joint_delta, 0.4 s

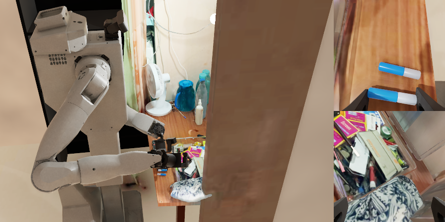R joints 51 -49 -25 128 -8 -10 32, 379 -342 216, 66 48 -58, 74 -51 43, 88. L joints -5 12 -43 -102 -32 30 56, 304 -173 17, 0 -69 -72, -100 0 0, 49. Camera 144 -1528 1330, 11 82 -56, 99 -13 0

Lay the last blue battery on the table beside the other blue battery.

R500500500500500500500501 L496497499503499497492515
